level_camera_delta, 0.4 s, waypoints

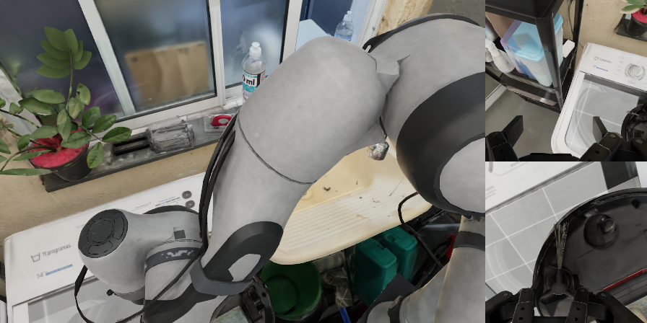R -185 734 174, 1 100 0, 100 -1 -4, 42. L -422 381 -95, -33 86 40, 76 -1 65, 88. Camera 994, 0 79 61, 100 0 0

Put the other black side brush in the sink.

R501501499500500501458
